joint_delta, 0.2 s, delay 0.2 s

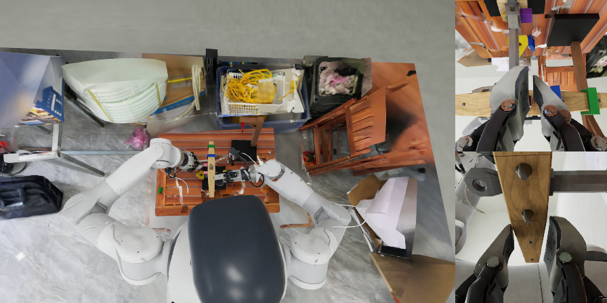R joints -58 -49 22 -92 46 -13 51, 294 60 229, -16 99 0, 0 0 -100, 31. L joints 49 -33 -33 -113 -151 39 54, 359 139 217, 7 -49 -87, 100 8 4, 2. Camera 73 3 1325, 30 1 -95, 4 -100 0

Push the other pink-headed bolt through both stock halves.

R500500500500500500500482 L496489502501499494508499
